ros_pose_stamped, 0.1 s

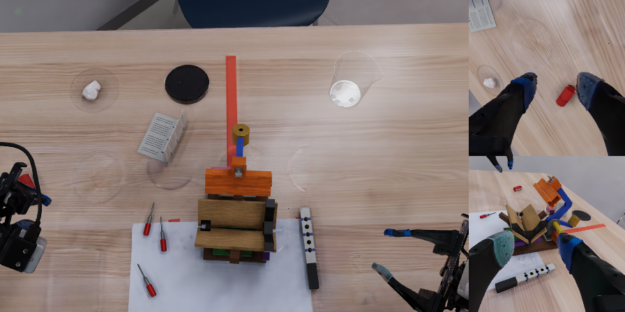R 214 -194 185, 45 89 -5, 89 -44 15, 40. L 294 286 113, 26 -37 -89, -73 52 -44, 36. Camera 125 2 814, 33 -1 -94, -3 -100 0
right_pose: {position: {x: 0.2137, y: -0.1939, z: 0.1851}, orientation: {x: -0.585, y: -0.427, z: -0.613, w: 0.316}}
right_gripper: {position: 0.0397}
left_pose: {position: {x: 0.2937, y: 0.2862, z: 0.1126}, orientation: {x: -0.430, y: 0.872, z: -0.231, w: 0.037}}
left_gripper: {position: 0.0363}

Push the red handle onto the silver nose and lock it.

right_pose: {position: {x: 0.2148, y: -0.1958, z: 0.1859}, orientation: {x: -0.583, y: -0.429, z: -0.616, w: 0.312}}
right_gripper: {position: 0.0393}
left_pose: {position: {x: 0.3038, y: 0.2920, z: 0.1031}, orientation: {x: -0.399, y: 0.897, z: -0.175, w: 0.079}}
left_gripper: {position: 0.0362}
